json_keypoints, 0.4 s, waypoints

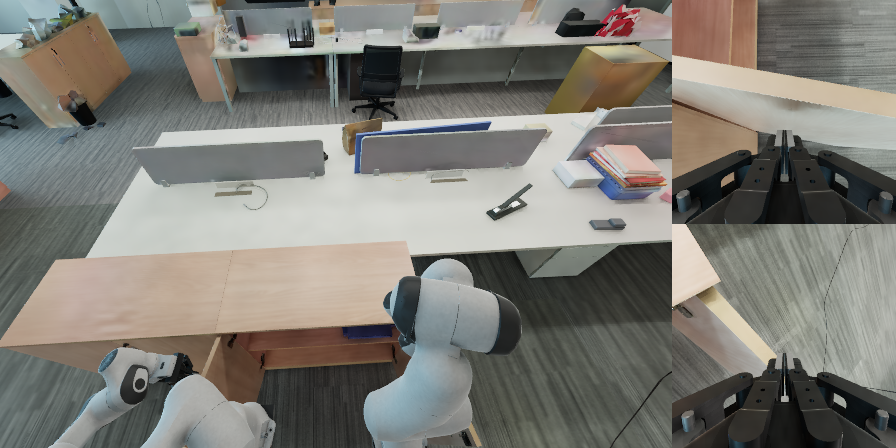R 242 -442 449, -19 -59 -79, -43 -67 60, 1. L 179 505 367, 0 -41 -91, -100 2 -1, 1. Camera -45 -65 1558, 62 -2 -78, -5 -100 -2
{"right": {"points": [265.2, -371.4, 543.2, 246.7, -434.6, 442.3, 237.7, -448.8, 455.1]}, "left": {"points": [179.1, 554.8, 476.5, 168.1, 505.7, 367.0, 189.5, 505.2, 367.2]}}

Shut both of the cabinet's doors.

{"right": {"points": [273.9, -453.0, 547.1, 241.5, -498.1, 440.2, 229.1, -509.8, 450.8]}, "left": {"points": [178.5, 554.1, 476.9, 168.7, 505.8, 367.0, 188.7, 505.3, 367.3]}}
